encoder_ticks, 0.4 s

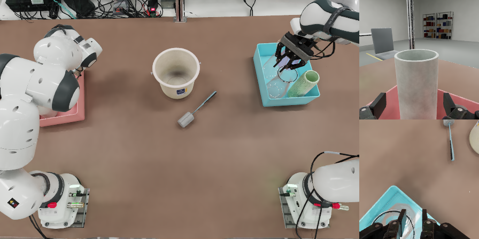R joints 2 0 2 -127 21 118 -141, 488 -421 231, -15 29 -95, 72 68 10, 26. L joints -39 46 32 -105 23 83 -145, 405 645 141, -66 73 -20, 74 67 -1, 86. Camera -62 -14 1057, 35 2 -94, 0 -100 -2
2072,2049,2066,608,2284,3388,443,26,1599,2577,2417,852,2314,2993,398,86

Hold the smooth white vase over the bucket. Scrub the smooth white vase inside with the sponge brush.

2095,2125,2090,655,2339,3370,470,48,1589,2543,2432,787,2337,3037,389,86
